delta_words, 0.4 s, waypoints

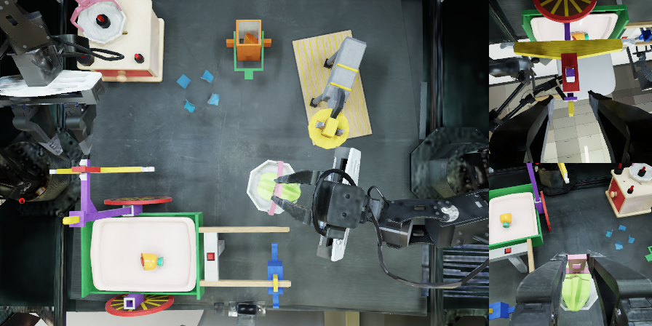R 48 550 -25, -85 50 16, 19 1 98, 18. L -266 544 38, 9 68 -73, 99 -11 2, 36. Camera 852, -1 100 3, 100 1 0

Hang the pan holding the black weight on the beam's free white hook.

R left 1 tipaway 0 close 13 L left 2 up 7 away 68 tipaway 14 ccw 9 tipleft 3 open 1
